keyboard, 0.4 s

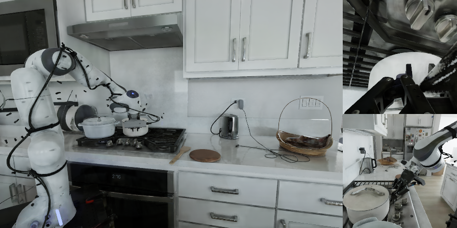R -266 282 1180, -12 77 63, -98 0 -19, 26. Camera 398, 0 14 99, 100 1 0

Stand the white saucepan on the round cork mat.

> r35 i1 x26
